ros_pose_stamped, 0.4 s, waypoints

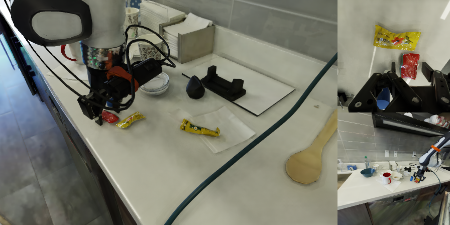R 377 -51 14, 1 18 -98, -100 9 0, 54. Camera 69 -422 387, 67 40 -63, 51 -86 -1
pose: {position: {x: 0.3770, y: -0.0508, z: 0.0137}, orientation: {x: -0.672, y: 0.735, z: 0.060, w: 0.064}}
gripper: {position: 0.0539}

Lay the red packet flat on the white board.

pose: {position: {x: 0.3763, y: -0.0514, z: 0.0141}, orientation: {x: -0.670, y: 0.737, z: 0.061, w: 0.065}}
gripper: {position: 0.0536}
